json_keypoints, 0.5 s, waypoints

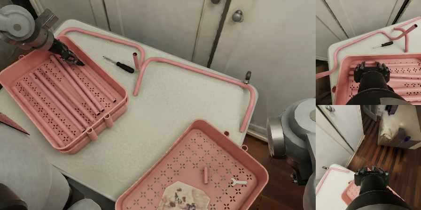R 398 -466 233, 20 -32 -93, -85 -53 -1, 24. L 426 332 57, 40 -10 -91, -22 -98 1, 49. Camera 103 -266 833, 38 26 -89, 57 -82 0
{"right": {"points": [373.8, -428.3, 344.1, 417.2, -454.5, 233.1, 379.6, -477.7, 232.7]}, "left": {"points": [377.9, 344.9, 166.3, 418.2, 298.7, 57.6, 433.5, 366.0, 56.6]}}

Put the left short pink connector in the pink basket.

{"right": {"points": [373.7, -428.3, 344.1, 417.5, -454.3, 233.2, 379.3, -477.9, 232.7]}, "left": {"points": [369.8, 334.2, 247.2, 415.5, 307.1, 138.9, 421.8, 332.1, 138.3]}}
